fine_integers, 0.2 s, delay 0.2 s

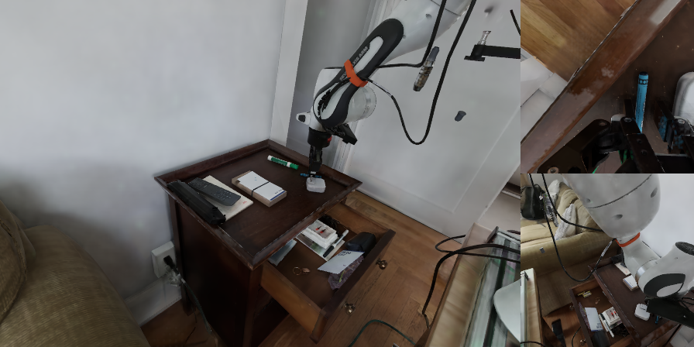R 565 -217 15, -1 0 -100, -63 77 1, 26. Camera 182 462 451, 58 -63 -52, -70 -71 9
56537,-21657,1516,10560,-29479,-121,2639

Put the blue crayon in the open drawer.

56692,-21767,1407,10522,-29567,-40,2616
